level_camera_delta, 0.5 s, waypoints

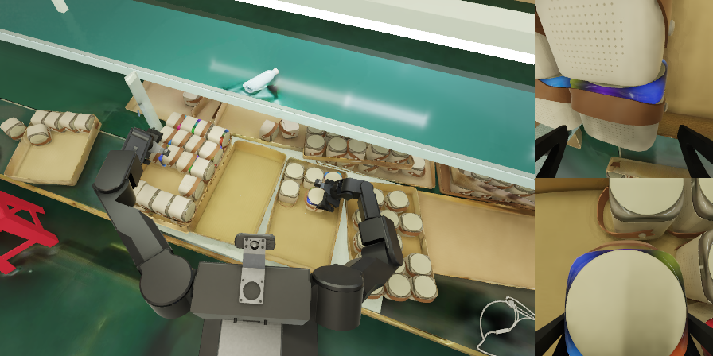R 233 1177 584, -51 85 15, 28 0 96, 84. L -488 1077 769, -2 93 37, -37 34 -87, 99. Camera 1279, 0 86 50, 100 0 0

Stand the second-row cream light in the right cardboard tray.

R494526501500500502459 L501527507500498498501
